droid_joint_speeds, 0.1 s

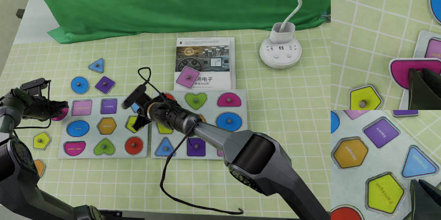R joints 54 138 -107 -1 24 1, 365 193 25, 38 51 -77, 80 -59 0, 4. L joints 32 102 -66 -12 42 25, 341 479 53, 29 2 -96, 26 -96 6, 12. Camera 1 -5 837, 41 13 -90, 6 -99 -12

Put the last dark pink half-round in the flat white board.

[0.00, 0.00, 0.00, 0.00, 0.00, 0.00, 0.96, 0.16, -0.80, 1.21, -0.51, -0.46, 1.15, 0.92]
